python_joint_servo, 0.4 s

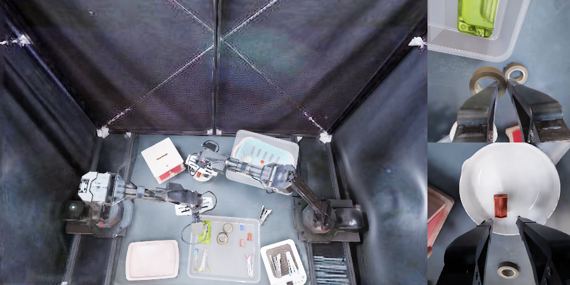R joints -21 41 -30 0 70 90, 196 66 50, 5 12 -99, -35 -93 -12, 28. L joints 1 12 12 0 66 77, 16 78 88, 1 2 -100, -23 97 2, 11. Camera -222 1 1250, 44 0 -90, 2 -100 1
right.servo_j([-0.367, 0.721, -0.518, -0.003, 1.221, 1.571])
right.gripper.move(0.028)
left.servo_j([0.025, 0.214, 0.217, 0.004, 1.150, 1.345])
left.gripper.move(0.011)

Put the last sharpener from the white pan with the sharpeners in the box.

right.servo_j([-0.375, 0.716, -0.520, -0.001, 1.216, 1.568])
left.servo_j([-0.082, 0.557, -0.332, -0.001, 1.344, 1.454])
left.gripper.move(0.000)
